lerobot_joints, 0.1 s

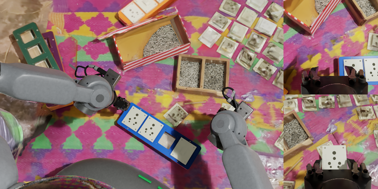R joints -25 69 -35 72 94 -25 58, 539 -110 104, 42 -7 -91, -13 -99 1, 64. L joints 22 -32 56 -100 -106 19 -45, 373 260 119, 28 0 -96, 0 -100 0, 70. Camera 118 -9 1304, 25 17 -95, 55 -83 0
{"right_j1.pos": -25.1, "right_j2.pos": 68.8, "right_j3.pos": -34.8, "right_j4.pos": 71.8, "right_j5.pos": 94.3, "right_j6.pos": -24.5, "right_j7.pos": 58.3, "right_grip.pos": 66, "left_j1.pos": 22.2, "left_j2.pos": -32.0, "left_j3.pos": 56.1, "left_j4.pos": -99.6, "left_j5.pos": -105.9, "left_j6.pos": 18.7, "left_j7.pos": -44.9, "left_grip.pos": 72}

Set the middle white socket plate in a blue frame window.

{"right_j1.pos": -27.2, "right_j2.pos": 69.2, "right_j3.pos": -35.8, "right_j4.pos": 75.4, "right_j5.pos": 94.3, "right_j6.pos": -23.5, "right_j7.pos": 60.1, "right_grip.pos": 40, "left_j1.pos": 22.2, "left_j2.pos": -32.0, "left_j3.pos": 56.1, "left_j4.pos": -99.6, "left_j5.pos": -105.9, "left_j6.pos": 18.7, "left_j7.pos": -44.9, "left_grip.pos": 72}
